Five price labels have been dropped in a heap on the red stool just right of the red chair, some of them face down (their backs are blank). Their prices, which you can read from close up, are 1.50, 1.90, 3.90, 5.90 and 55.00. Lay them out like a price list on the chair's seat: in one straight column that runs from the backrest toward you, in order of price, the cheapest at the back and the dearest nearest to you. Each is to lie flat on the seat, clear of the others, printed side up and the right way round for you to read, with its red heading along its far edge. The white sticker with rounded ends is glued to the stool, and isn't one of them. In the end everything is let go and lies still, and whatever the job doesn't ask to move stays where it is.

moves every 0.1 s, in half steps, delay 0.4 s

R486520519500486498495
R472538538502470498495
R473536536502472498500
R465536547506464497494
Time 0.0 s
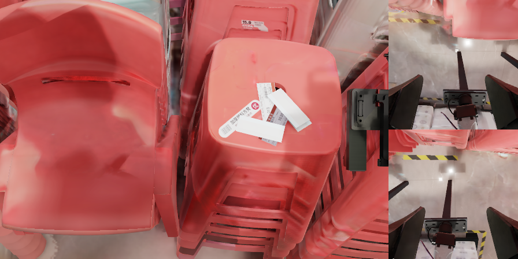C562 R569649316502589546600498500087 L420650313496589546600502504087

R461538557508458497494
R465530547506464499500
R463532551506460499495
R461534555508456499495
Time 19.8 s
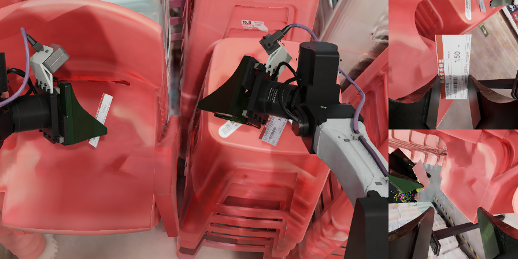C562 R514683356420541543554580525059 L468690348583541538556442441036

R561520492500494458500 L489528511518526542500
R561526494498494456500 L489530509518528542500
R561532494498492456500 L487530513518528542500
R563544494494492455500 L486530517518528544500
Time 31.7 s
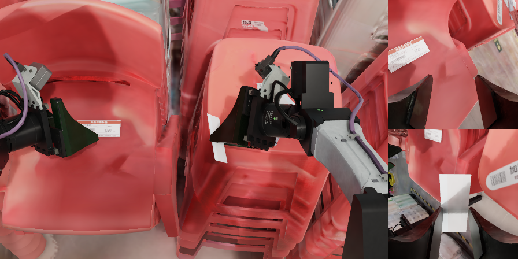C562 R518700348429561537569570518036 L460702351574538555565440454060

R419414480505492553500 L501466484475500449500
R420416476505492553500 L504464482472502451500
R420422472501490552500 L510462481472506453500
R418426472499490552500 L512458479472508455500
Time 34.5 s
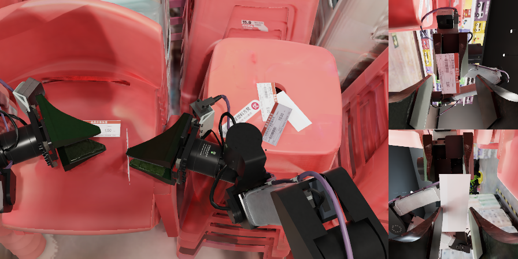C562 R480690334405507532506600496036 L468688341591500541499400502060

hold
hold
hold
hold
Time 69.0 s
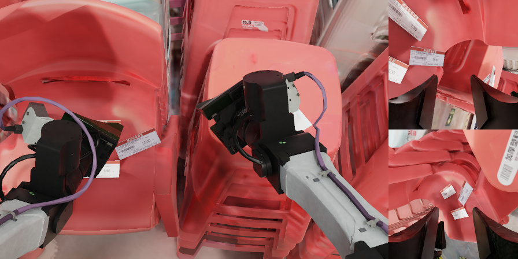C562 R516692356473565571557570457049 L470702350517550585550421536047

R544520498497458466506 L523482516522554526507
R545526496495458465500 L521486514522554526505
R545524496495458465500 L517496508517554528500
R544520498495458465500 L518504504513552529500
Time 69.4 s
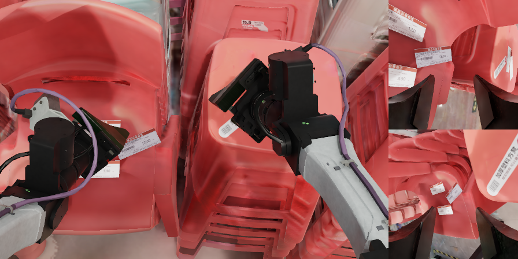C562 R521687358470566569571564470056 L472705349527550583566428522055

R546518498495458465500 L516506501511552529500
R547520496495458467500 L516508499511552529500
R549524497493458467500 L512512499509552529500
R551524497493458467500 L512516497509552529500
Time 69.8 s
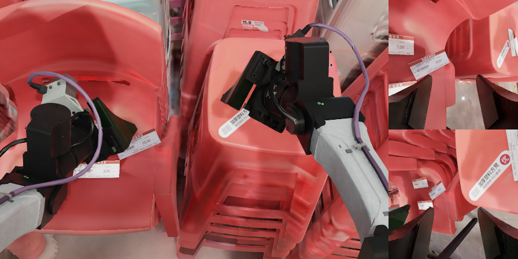C562 R529687360469571564586550486061 L475701353540545580580440494062

R551526497493458467500 L510518497509552529500
R553528497493458467500 L510520497509554529500
R554532499493458467500 L508524497507554529500
R554532501493460467500 L506526497507552529500
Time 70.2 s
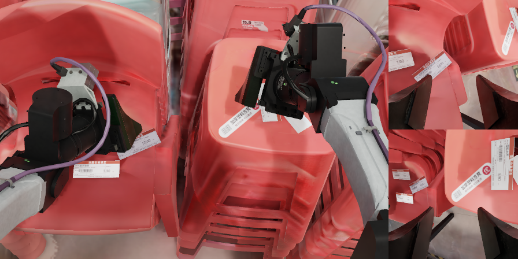C562 R534686362470574560593537501061 L477700354549546574584452474062

R556538501493460469500 L507532495507552529500
R558540503493460469500 L505536494507552529500
R562546508493460467500 L504542496507552529500
R563552512495460467500 L504546498506552527500
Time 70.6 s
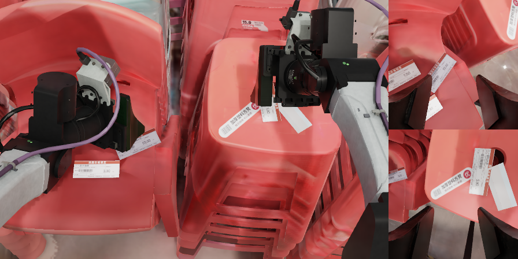C562 R542687364472579555596520520061 L480701356557551564582471450062

R559560512493462469500 L506552499506552527500
R555564509491466471500 L506556499506552525500
R544552504492476479500 L505546492501540516500
R534550497490484483500 L507546489499536514500
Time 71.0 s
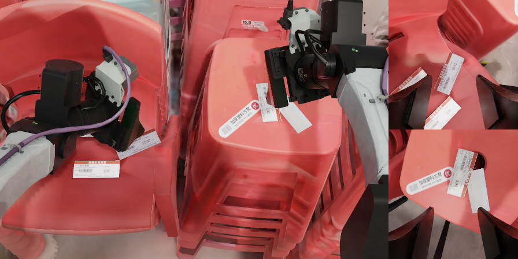C562 R549690367474582551593508535061 L480704358561556556574487433062

R529548495489488487500 L509544489497532510500
R526550496487492489500 L509544493497530508500
R525544494487494491500 L507538489494524503500
R523534492489498493500 L508534483490518499500
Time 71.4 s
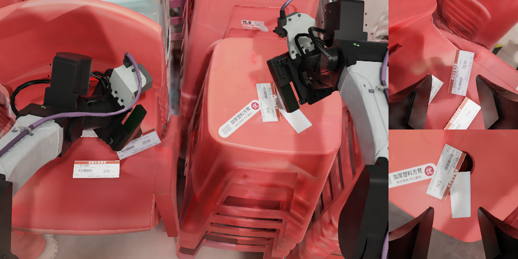C562 R555697370476585546586497551061 L480711361562563546558503419062

R521524490490500495500 L510530481490514497500
R521520490492500495500 L512530483488512495500
R519520490492500495500 L510532483488512495500
R519520490492500495500 L510534483486512495500
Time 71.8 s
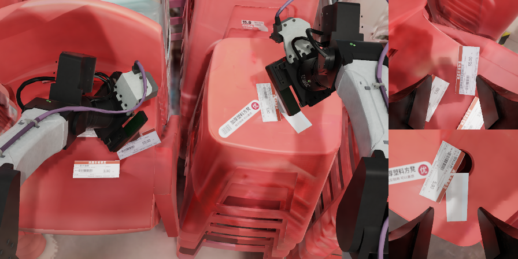C562 R556701371477587543584495555061 L479715362561567542549509413062

R515518489492500497500 L510532483486510495500
R511516491494500497500 L510526483489510493500
R505508494 L510520481489508493500
L512516481489508491500
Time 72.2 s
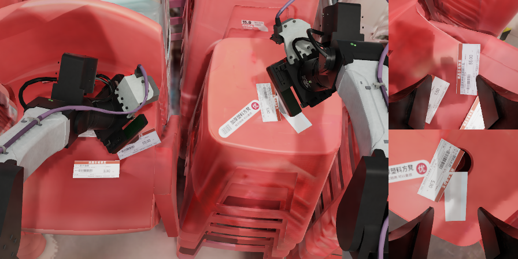C562 R557702371477587543583495555061 L479718362561569540546510412062

L512516481489506491500
L510516483489506491500
L512516483489506491500
L509514485491506491500
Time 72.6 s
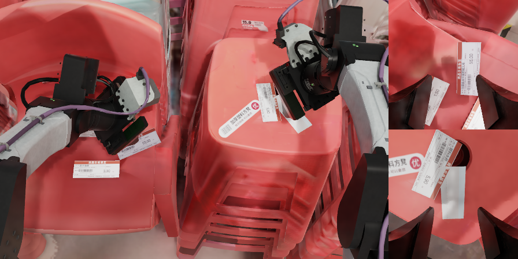C562 R559704370479589541583495555061 L479720362561570538545510411062

L507508487493504493500
L505500492496502496500
L502498496
hold
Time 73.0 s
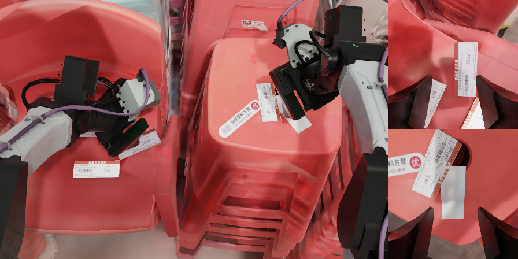C562 R559704370479589540583495555061 L480721361562570536543507410062

hold
hold
L504512502
L512524503498498504500
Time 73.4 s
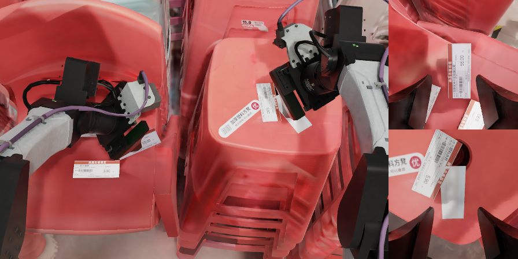C562 R559704370479589540583495555061 L481722360565569533542504409062

L510522503
L506526505498496504500
L504522504498496504500
L499522506
L499522506498496504500
L499518506
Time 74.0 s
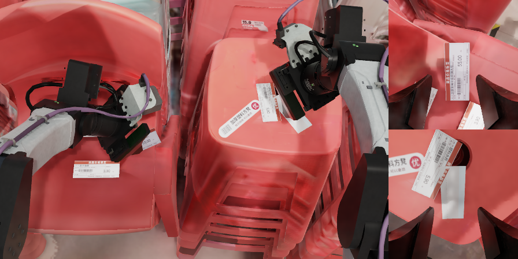C562 R559704370479589540583495555061 L482724359565570531541502409062

L499518506500496504500
L499518506500496504500
L499518506
L499514506
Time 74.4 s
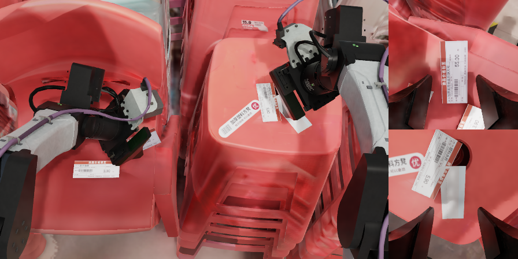C562 R559704370479589540583495555061 L482727358564571529541500409062

L499512506
L499512506500496504494
L499512506500496502494
L499512506500496504489
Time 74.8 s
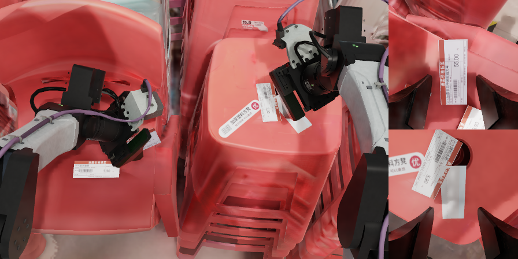C562 R559704369479589540583495555061 L482729358564571528541499409062

L497512506500496504489
L497512506502496504489
L496512504502496504489
L494512501500498504489
L494512499500498504489
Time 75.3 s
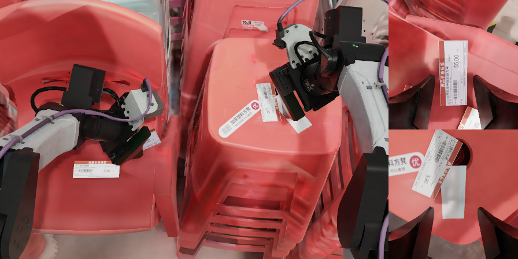C562 R559704369479589540583495555061 L482729358564571528542498409051

L494512497500498504489
L494512497500498504489
L494512497500498504494
L494512497500500502494
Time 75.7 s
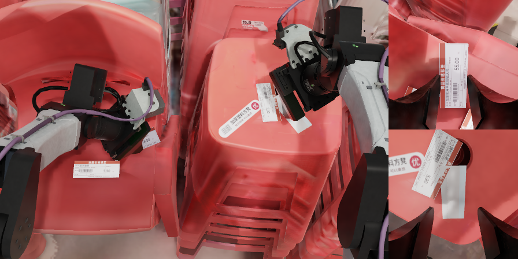C562 R559704369479589540583495555061 L482729359564571529542499409037

L494510497500500502494
L496510496498500502504
L494510497
L494510497
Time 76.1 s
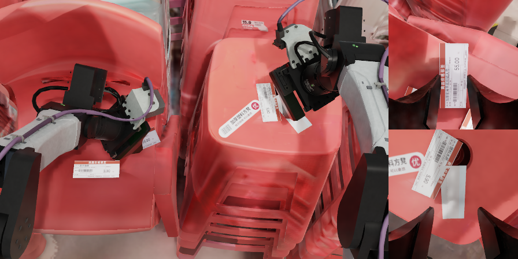C562 R559704369479589540583495555061 L482729359564571529542499409036

L496510498
L494510495
L494510497
L494510497
L496492502504500502500
L497474506508500501500
L496448504512500501500
L496422500516502499500
L488398477518508500500
L482374456518512500500
L476372435516520501500
L473388423512524501500
L472416417506524503500
L463440406502526502500
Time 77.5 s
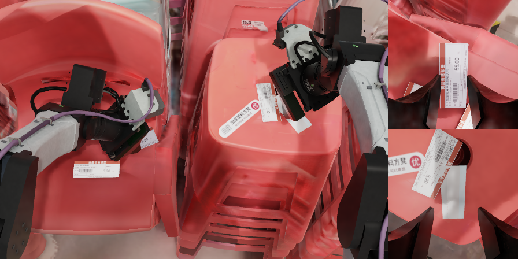C562 R559704369479589540583495555061 L481726357562572531542502409036

L459448400500528502500
L461448402502530500500
L463458404504532500500
L463470402504536498500
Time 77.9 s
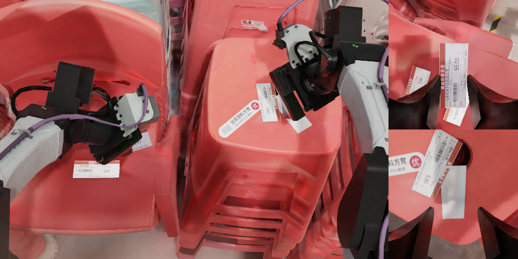C562 R559704369479589540583495555061 L479714350562572531535509407036

L468478413502532498500
L471498421500530496500
L476510430498528496500
L484510440499524494500
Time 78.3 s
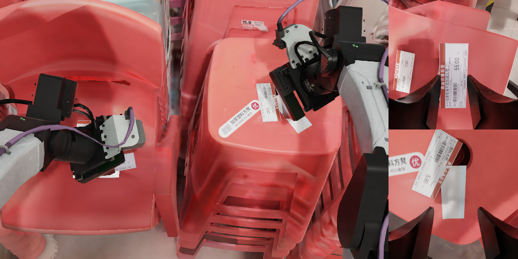C562 R559704369479589540583495555061 L471712337561576523523511403036

L491510451495518491500
L498512460493514489500
L500518462489510489500
L500522460485508491500
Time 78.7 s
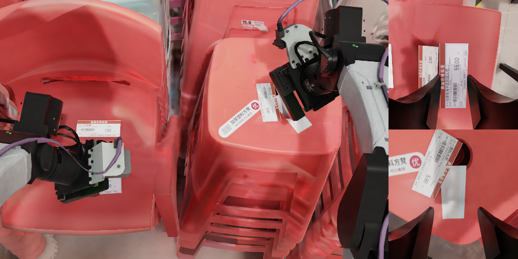C562 R559704369479589540583495555061 L465717328560579514510510401036

L501510466489504489500
L503502468489504489500
L505500470489502489500
L505502472489502489500
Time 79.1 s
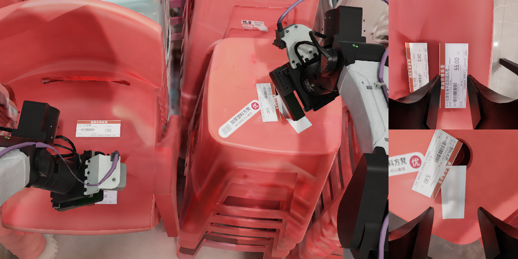C562 R559704369479589540583495555061 L463722325560580510504509400036

L505502472487502489500
L505500472489500489500
L505500472489500489500
L506494476491500487500
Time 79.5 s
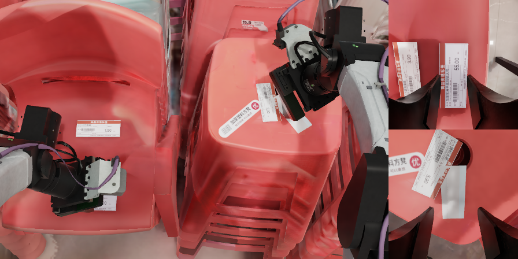C562 R559704369479589540583495555061 L463725324559580506503505400036

L506490476491500487500
L506488478493500487500
L506484480495500487500
L506484480495500487500
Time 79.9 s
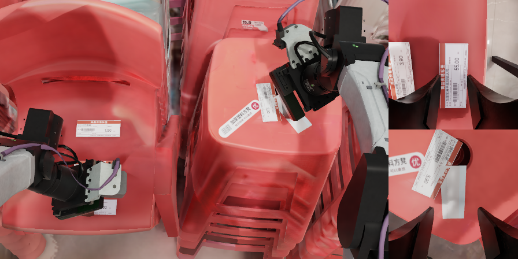C562 R559704369479589540583495555061 L463728323559581504503502400036

L506484480495500487500
L506484480495500489500
L505484484495502491500
L505486488
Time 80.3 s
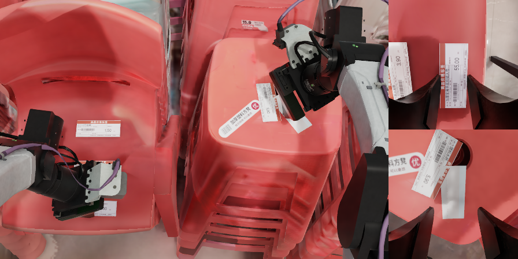C562 R559704369479589540583495555061 L463729322559581503503501400036

L503486494
L500488500
L500490504
L499492508
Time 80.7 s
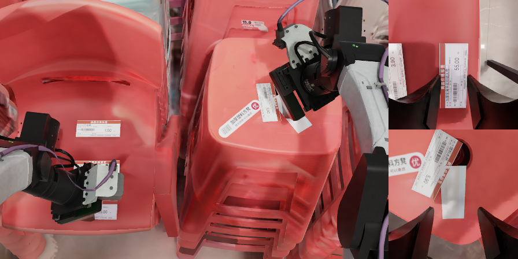C562 R559704369479589540583495555061 L463728320563578501503498400036

L499494506
L499496506
L499496506
L499498506
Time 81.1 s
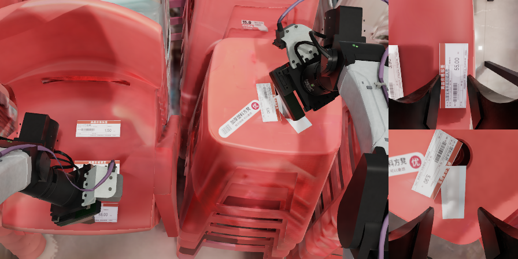C562 R559704369479589540583495555061 L464727319563577499502497400036

L499498506
L499498506
L499498506
L499498506
L499498506
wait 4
R500512498496500500500 L498502500500498502514
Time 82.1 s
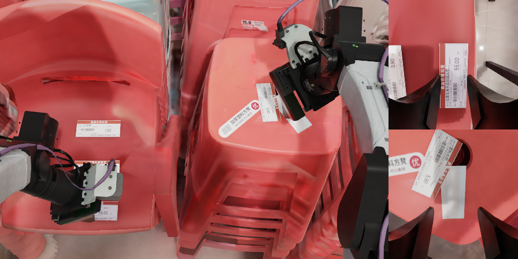C562 R559704369479589540583495555061 L464727320564577500502498400036

R501524494494498499500 L498502500500498502511
R501538494492498499500 L498502500500500502508
R501552492488498501500
R499558492486498501500 L500490504506500501500
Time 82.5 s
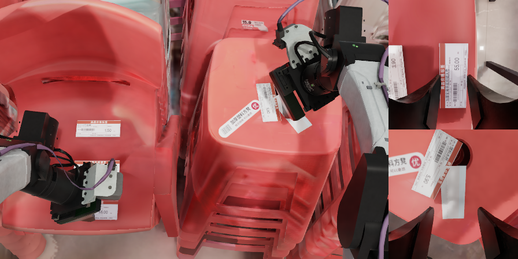C562 R559704369479589540583495555061 L464726320564577500502498400038

R499564494484498501500 L499478508510498501500
R499562494486498501500 L501468512514498499500
R501556494486498501500 L501468510512500499500
R501546494490498499500 L499478506510500501500
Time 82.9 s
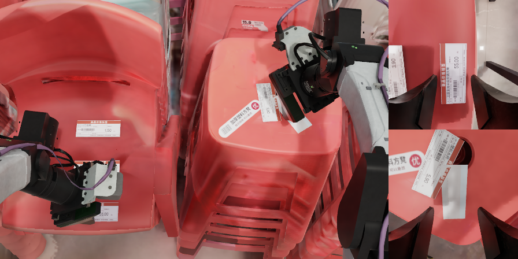C562 R559705369479589539583496555061 L464726320564577500502498400047

R498542496490498499500 L500486504506500501500
R498542496490498499500 L500486504506500501500
R501542494490498499500 L500486504506500501500
R502538496490498499500 L500486504506500501500
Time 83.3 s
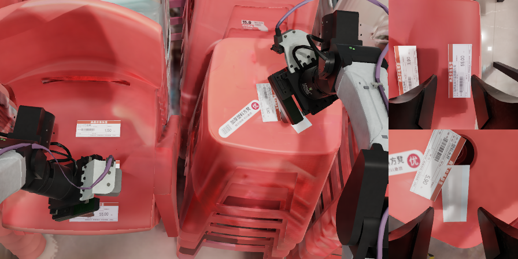C562 R559708369478590537583497555061 L464721322564577506502506400047

R502524496494498499500 L500484504506500501500
R500514498 L500490502
R500514498496500500494 L500496500
R500514498496500500494
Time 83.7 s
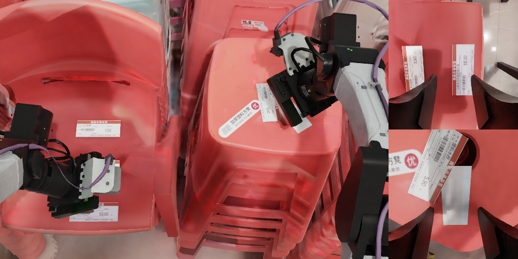C562 R559710368478591535583498556061 L464718323564576509503509400047

R500514498496500500489
R500512496496500500489
R501512494496502500489
R503514492496502500489
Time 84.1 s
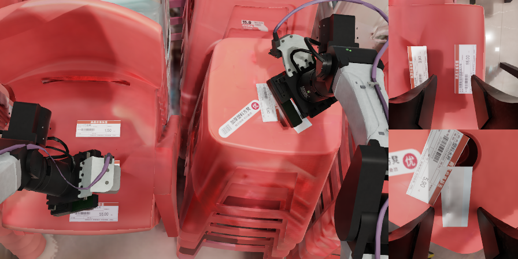C562 R559711368478591535583498556058 L464716324564576510503512401047

R503512492494502499489
R503512492494502499489
R501514490494502499489
R501514490494502499489
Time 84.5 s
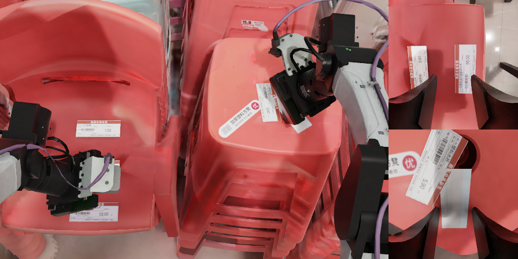C562 R559711369478591535582498556046 L464716324564576511503512401047

R501514490494502499494
R503514490494502499494
R503514490494502499494
R503512490494502499504
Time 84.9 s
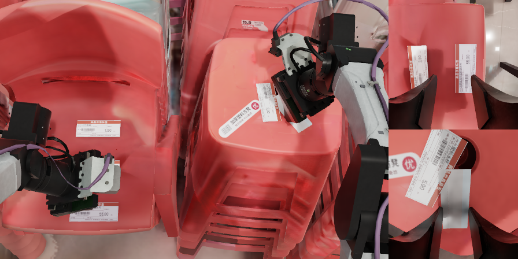C562 R559711369478591536582498557036 L464716324564576511503512401047

R501512490494502499500
R501512490494502499500
R501514490494502499500
R503512490494502499500
R503512490494502499500
R501512490494502499500
R501494492498502500500 L500482496497484494500
R501476494502502500500 L503462494493470487500
R497452492508504503500 L504448496490460481500
R491428487514506505500 L506442503488456477500
R474406475519512514500 L505450507485454470505
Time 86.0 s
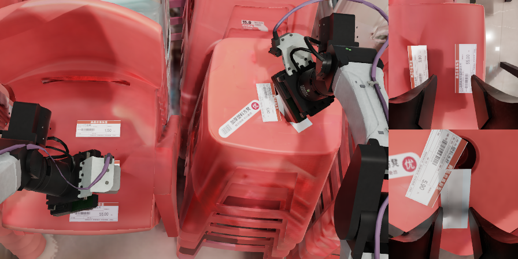C562 R559711369478591536582498557036 L464716323564576511503511401047

R459386466524518524500 L505458507483452468505
R462386480526518523500 L505470509486466473500
R447382487529520531500 L507470513489468471500
R431390482528524541500 L508470517489466469500
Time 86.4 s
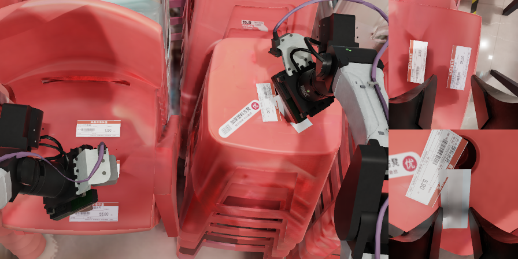C562 R559711368478591536583498556036 L464709321565574519521506402048

R438412478521518536500 L506474517492472473500
R431410482522520540500 L506472521493472471500
R427406487524522546500 L504470522491470467500
R416412476521522554500 L502470524489464463506
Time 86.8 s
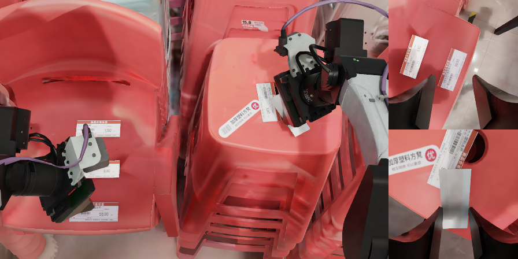C562 R555703363473587542587503549036 L464705321568569526540495408052

R412410478523522558500 L502470526488464459506
R409412483522520562500 L501470528488466457506
R409416485520518564500 L501470532488466455500
R408420491518514566500 L499470532488468455500
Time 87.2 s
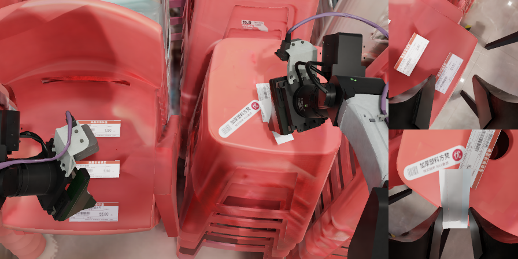C562 R547701357464581546590517539036 L464702322571563532553483417053

R408422491516512566500 L499470532488470453500
R408420491514508566500 L497470534488474453500
R409418489512504565500 L497472534486476453500
R411414488510500565500 L495476534485478450500
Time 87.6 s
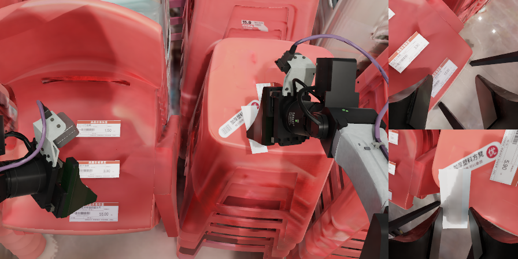C562 R536699352451570551587539529036 L463701324573555540564465432060

R411414486508498565500 L495484532483480450500
R411416484506494565500 L495488530479482450500
R410422479502492564500 L495484530481484450500
R410428475496488562500 L495480530481488448500
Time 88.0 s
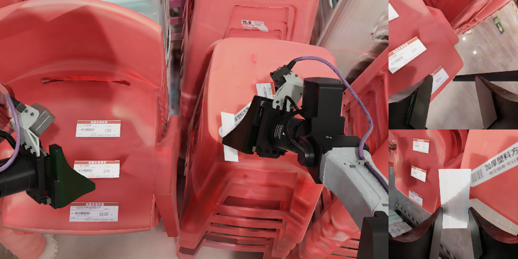C562 R524701348437558552575562521036 L462697327576544548565446446060

R410438472490484561500 L495478528481488448500
R411440468486480559500 L498476526481492450500
R411438466485478557500 L502474524481494450500
R409434461485476553500 L506470525480496452500
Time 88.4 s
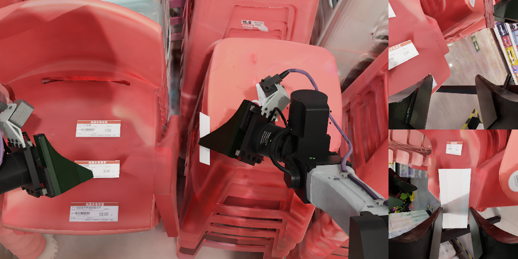C562 R512698345424541550556581518036 L461697330578533553556426462060

R412432458483474549500 L508472523478498454500
R435434466490480537500 L504476516487500465500
R445436469491482533500 L509478515489502469500
R452436475493484529500 L513482511490502473500
